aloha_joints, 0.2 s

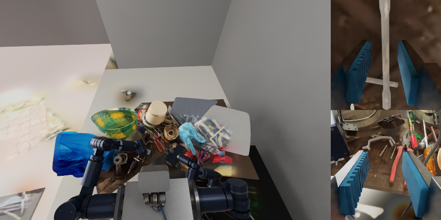R joints 122 -90 23 125 3 -88 -146, 359 -56 216, 58 58 -57, 70 -71 0, 29. L joints -21 103 56 -85 -131 38 -45, 384 142 20, 0 -1 -100, -38 -93 1, 22. Camera -41 -35 1249, 62 -3 -79, -5 -100 0
[-0.363, 1.803, 0.969, -1.492, -2.292, 0.657, -0.778, 0.24, 2.136, -1.575, 0.405, 2.189, 0.054, -1.538, -2.543, 0.31]

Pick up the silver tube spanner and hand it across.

[-0.362, 1.809, 0.975, -1.493, -2.289, 0.650, -0.782, 0.23, 2.134, -1.567, 0.407, 2.191, 0.053, -1.535, -2.546, 0.31]
